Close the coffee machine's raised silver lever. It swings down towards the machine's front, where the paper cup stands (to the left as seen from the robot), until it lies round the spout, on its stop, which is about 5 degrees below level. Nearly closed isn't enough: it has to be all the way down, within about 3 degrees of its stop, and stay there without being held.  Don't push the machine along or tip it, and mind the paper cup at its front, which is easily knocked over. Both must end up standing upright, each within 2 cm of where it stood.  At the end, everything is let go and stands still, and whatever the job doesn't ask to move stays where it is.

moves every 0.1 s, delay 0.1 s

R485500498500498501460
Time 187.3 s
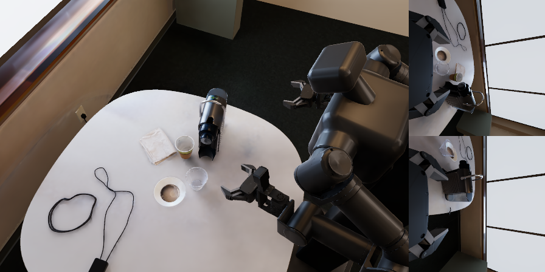C556 R588758485413527541542498591107e705715420 L525758388427526563566502575107e630714304

R470499496500497502460
R462496496501496503460e494531536
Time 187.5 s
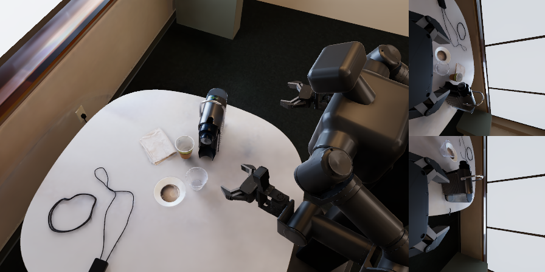C556 R583758484412526539540498592079e704719424 L525758388427526563566502575107e630714304

R475496498501497502460e502518539
R475498495501495502460
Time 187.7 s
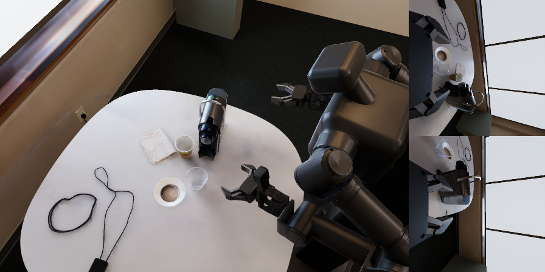C556 R577757484411524538538498592054e703724429 L525758388427526563566502575107e630714304

R468500494500496502460
R462497495500496503462e481530531
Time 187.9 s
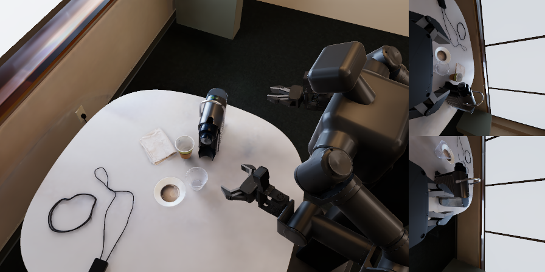C556 R571758483409524535536499593025e701729435 L525758388427526563566502575107e630714304

R475496498501497503476e490518530
R475497497501496502492
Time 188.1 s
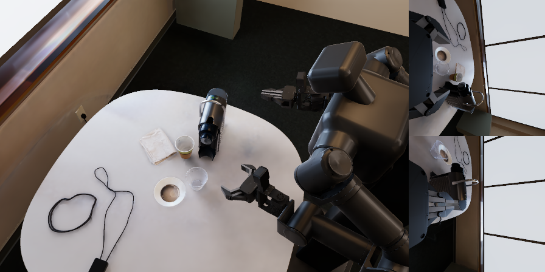C556 R565757482408522533534499594000e698733440 L525758388427526563566502575107e630714304

R468500496500496502500
R462497496501496503500
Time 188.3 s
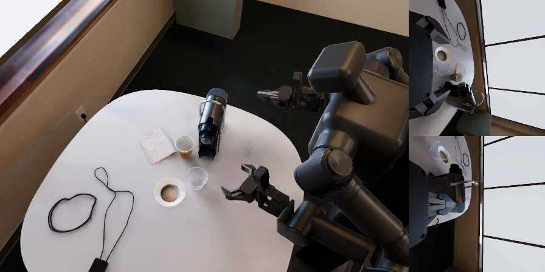C556 R560757481407521531531500595000e694738443 L525758388427526563566502575107e630714304

R475497497501498502500e482516518
R475496497500497502500e482514519
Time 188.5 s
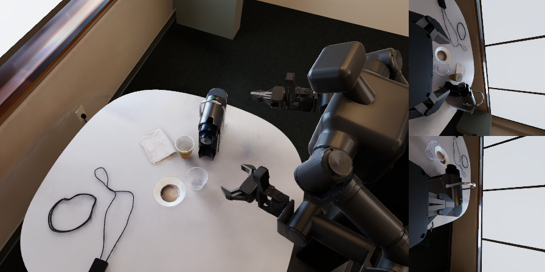C556 R554757481407520530530500595000e690741446 L525758388427526563566502575107e630714304

R471499495500496502500
R471498497501497502500
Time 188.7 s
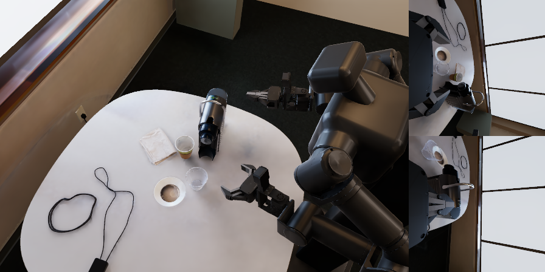C556 R548757480406519527527500596000e686744449 L525758388427526563566502575107e630714304

R476498498501497502500
R485498499
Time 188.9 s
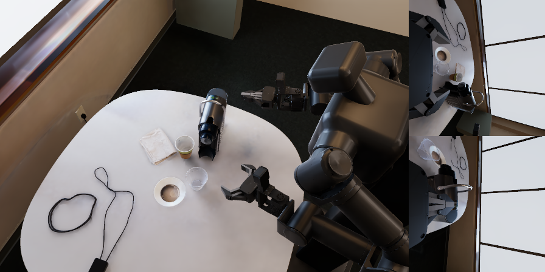C556 R543757479405518525525500597000e682747451 L525758388427526563566502575107e630714304

R488499499e490505512
R488500498500499501500e490504513
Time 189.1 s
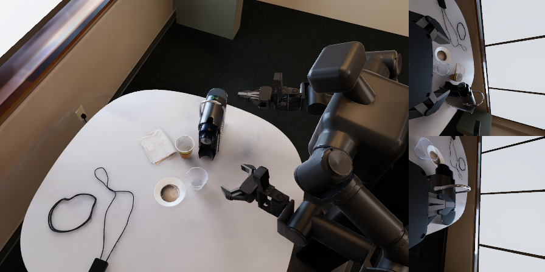C556 R541756479405517525525500597000e679748453 L525758388427526563566502575107e630714304

R488500498
R491500499
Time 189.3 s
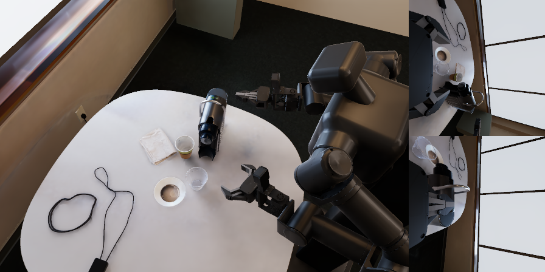C556 R539757479404516524524500597000e678749454 L525758388427526563566502575107e630714304

R492499499500499500500
R492500499
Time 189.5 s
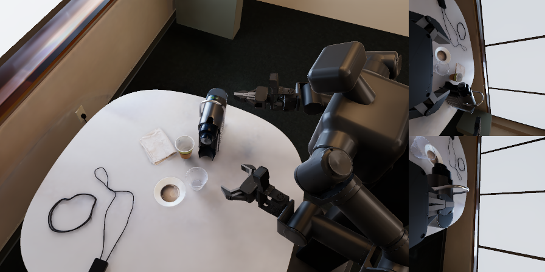C556 R537756479404516523524499597000e676750455 L525758388427526563566502575107e630714304

R492500499500499501500
R493500499e495501509
